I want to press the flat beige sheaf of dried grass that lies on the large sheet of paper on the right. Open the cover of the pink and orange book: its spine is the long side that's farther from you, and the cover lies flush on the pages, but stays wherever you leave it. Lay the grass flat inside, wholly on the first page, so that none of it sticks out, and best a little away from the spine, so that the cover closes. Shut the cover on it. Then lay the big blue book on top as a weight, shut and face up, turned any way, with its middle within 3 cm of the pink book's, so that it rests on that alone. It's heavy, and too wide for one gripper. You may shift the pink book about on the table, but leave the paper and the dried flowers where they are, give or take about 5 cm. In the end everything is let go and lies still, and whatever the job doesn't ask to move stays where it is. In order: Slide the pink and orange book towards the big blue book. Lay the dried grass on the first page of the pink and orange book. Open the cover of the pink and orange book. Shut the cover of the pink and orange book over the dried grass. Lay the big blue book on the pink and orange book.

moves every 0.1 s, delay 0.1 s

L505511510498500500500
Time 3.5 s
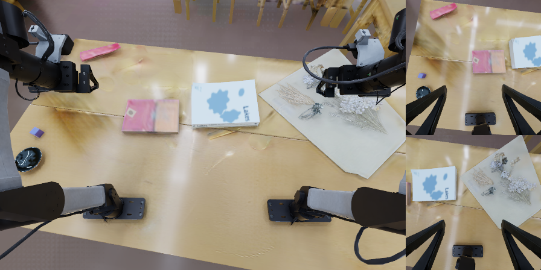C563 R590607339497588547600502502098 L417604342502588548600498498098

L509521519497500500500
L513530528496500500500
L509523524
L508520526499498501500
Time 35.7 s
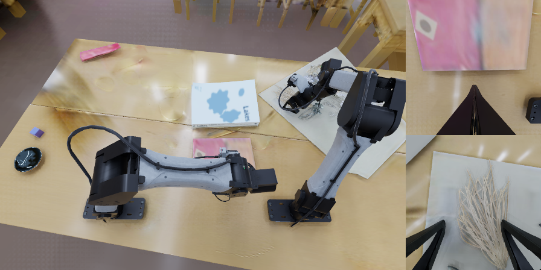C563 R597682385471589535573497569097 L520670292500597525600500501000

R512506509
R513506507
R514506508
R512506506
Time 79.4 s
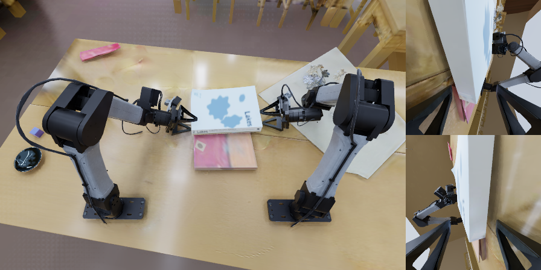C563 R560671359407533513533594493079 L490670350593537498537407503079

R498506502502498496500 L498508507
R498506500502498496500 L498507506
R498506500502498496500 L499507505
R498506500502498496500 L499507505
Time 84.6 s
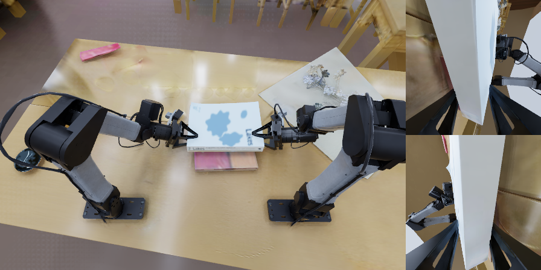C563 R548670334408536514534593486051 L491669331592538494539408506054

R493470474519501509500 L507467472520507490500
R493471473519501509500 L507468472520507490500
R494474476518501508500 L506470474519506490500
R494477479518501508500 L506473477518506491500
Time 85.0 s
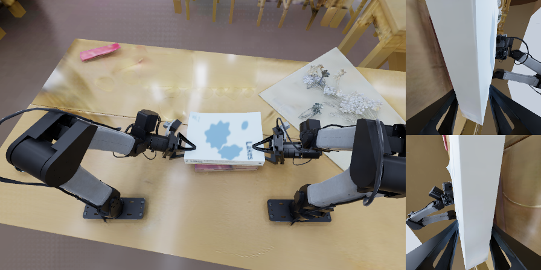C563 R547669320408536517534593486051 L490668319592538492539408503054

R496482489516500507500 L507478485516504492500
R497486497514499506500 L507483492514504493500
R498490505513499504500 L507488500513502494500
R499494508513498503500 L506493503511502495500
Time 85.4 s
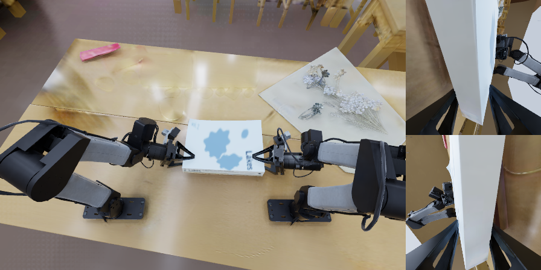C563 R546669313409536518534593486051 L489669313592538491539408503054

R500498508511499502500 L505497504510502496500
R500500508510499502500 L505499503508501497500
R500501508509499500500 L504501503506501498500
R500500507508499500500 L504499502505500498500
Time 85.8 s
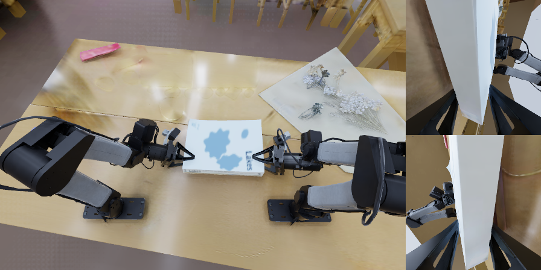C563 R546670313408535519533593487050 L489670313592538491538408501054

R500502506507499500500 L503501502504500499500
R501504505506499499500 L503503501502499500500
R501507505505499499500 L502505501
R501508504504500498504 L502507501500498501500
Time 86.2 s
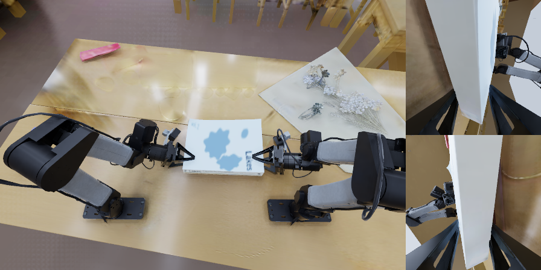C563 R546671313408534519533594489049 L489671313592537491537407499053

R501507504503500497500 L502505501
R501507504502500497500 L502504500
R501507504502500497500 L502503500
R501506504502500497500 L502503500
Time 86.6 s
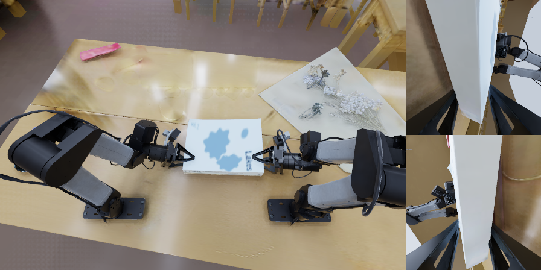C563 R546671313408533519532594491049 L489672313593536491536407498053

R501506503502500496500 L502503500
R501507503501500496500 L502503500
R501507503501500496500 L502503499
R501507503501500496500 L502503499
R501507503501500496500 L502503499
R501506503501500496508 L501502499
R502505503501500496500 L501501499
R502504504501500496514 L501500499499498502514
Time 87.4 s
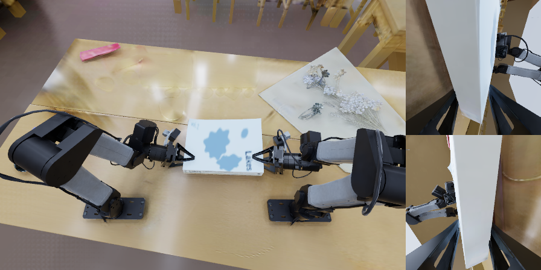C563 R546671313408533519532594491049 L489672313593536491536407498053

R503503504501500496513 L500500499499498502509
R505503504501500496521 L498498499499499502517
R508505503501500494514 L496495498500500501510
R515507502502500493512 L490493499501500500511
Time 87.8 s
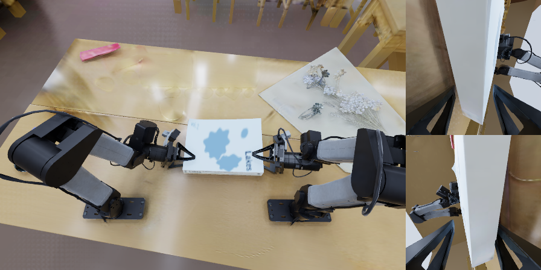C563 R546668314406529519528596491070 L488673313592539492539408501070

R521510501502499491506 L485492499501500499505
R529508502502500490505 L479490498
R531506498502498489500 L477488494500503498500
R528490494502496494500 L476479492500504498500
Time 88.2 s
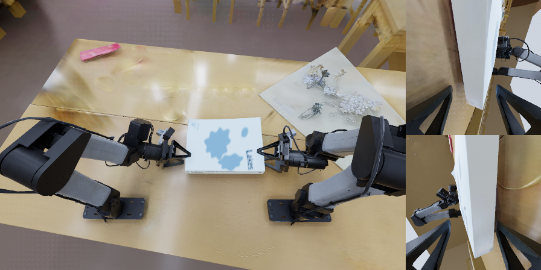C563 R552669317408533522531595490079 L483671315591540495540408501078

R524478489501495497500 L475473489500505498500
R522468486500494499500 L475466485499505498500
R521462485498495500500 L474463481497505498500
R511471485497495502500 L483475478494506498500
